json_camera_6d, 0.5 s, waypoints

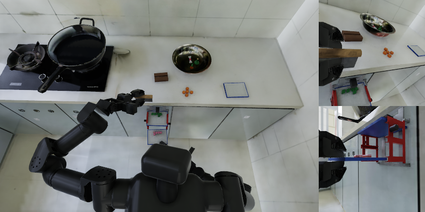R 14 263 1218, -73 -61 31, -1 46 89, 7. L -96 -53 1001, 62 -23 75, -2 95 31, 20. Camera 961, 0 -47 -88
{"right": {"position": [0.014, 0.263, 1.218], "rotation": [0.687, -0.641, 0.342, -0.010, 0.463, 0.886], "gripper": 0.007}, "left": {"position": [-0.096, -0.053, 1.001], "rotation": [0.784, 0.203, -0.587, -0.017, 0.952, 0.306], "gripper": 0.020}}

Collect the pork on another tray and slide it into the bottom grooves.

{"right": {"position": [0.018, 0.251, 1.226], "rotation": [0.697, -0.635, 0.332, -0.002, 0.461, 0.887], "gripper": 0.000}, "left": {"position": [-0.096, -0.053, 1.001], "rotation": [0.783, 0.204, -0.588, -0.018, 0.952, 0.307], "gripper": 0.006}}
